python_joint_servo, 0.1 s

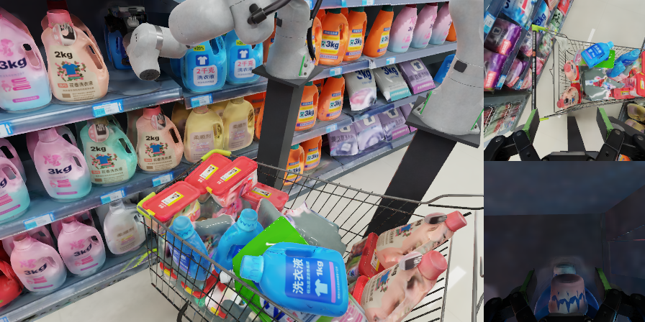R joints 13 92 -62 -111 -59 129 163, 233 -889 1152, -41 -82 41, -89 45 1, 88. L joints 5 -62 7 -160 1 125 9, 349 342 1405, 48 0 -88, 2 -100 2, 88. Camera 1058 193 1454, -68 -40 -61, -56 83 8
right.servo_j([0.229, 1.604, -1.079, -1.945, -1.029, 2.258, 2.841])
right.gripper.move(0.088)
left.servo_j([0.095, -1.091, 0.117, -2.793, 0.019, 2.189, 0.153])
left.gripper.move(0.088)

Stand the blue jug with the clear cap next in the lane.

right.servo_j([0.223, 1.593, -1.061, -1.943, -1.027, 2.287, 2.847])
